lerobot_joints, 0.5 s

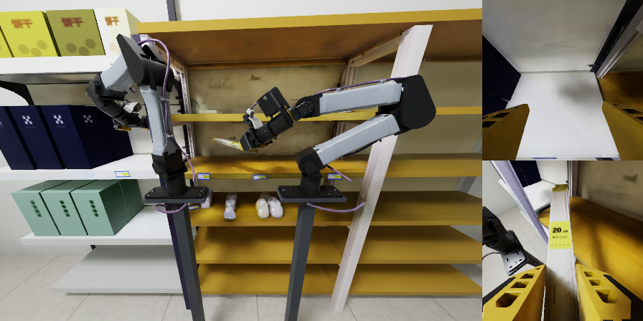R joints 79 32 24 -27 21 21, 103 -12 146, 50 68 -54, 76 -64 -10, 35. L joints 64 90 73 -40 48 48, 272 510 209, 83 0 -56, 1 -100 1, 93. Camera -445 -4 264, 95 2 -31, 1 -100 -2
{"right_j1.pos": 79.0, "right_j2.pos": 32.4, "right_j3.pos": 24.3, "right_j4.pos": -27.4, "right_j5.pos": 20.8, "right_j6.pos": 20.9, "right_grip.pos": 37, "left_j1.pos": 64.2, "left_j2.pos": 89.7, "left_j3.pos": 72.7, "left_j4.pos": -40.0, "left_j5.pos": 48.3, "left_j6.pos": 48.1, "left_grip.pos": 100}

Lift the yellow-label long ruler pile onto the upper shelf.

{"right_j1.pos": 83.5, "right_j2.pos": 27.4, "right_j3.pos": 45.5, "right_j4.pos": -48.6, "right_j5.pos": 7.1, "right_j6.pos": 10.4, "right_grip.pos": 0, "left_j1.pos": 64.2, "left_j2.pos": 89.7, "left_j3.pos": 72.7, "left_j4.pos": -40.0, "left_j5.pos": 48.3, "left_j6.pos": 48.1, "left_grip.pos": 100}
